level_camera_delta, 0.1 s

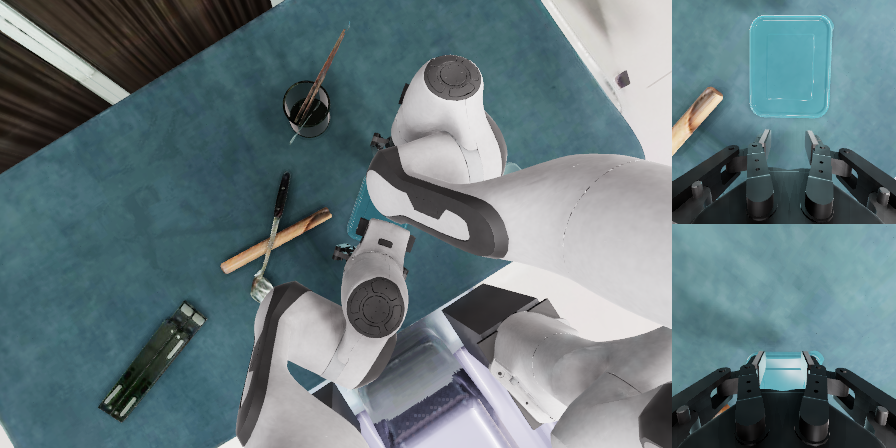R 120 842 149, -6 99 -16, 95 0 -33, 40. L 61 843 -24, 5 99 16, 94 1 -33, 40. Camera 900, 0 100 4, 100 0 0

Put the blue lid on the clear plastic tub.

R502526503500500499501 L503526506499499499501
